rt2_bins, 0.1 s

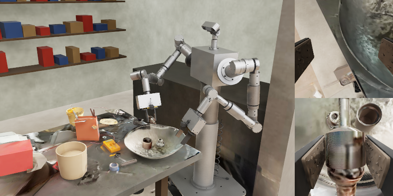R 445 111 151, -2 41 -91, 100 4 -1, 41. L 387 411 156, 55 -8 -83, -13 -99 1, 78. Camera 1018 1616 884, -32 -88 -34, -94 34 0

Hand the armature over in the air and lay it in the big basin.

0 128 128 128 128 128 128 255 136 107 123 128 131 101 0
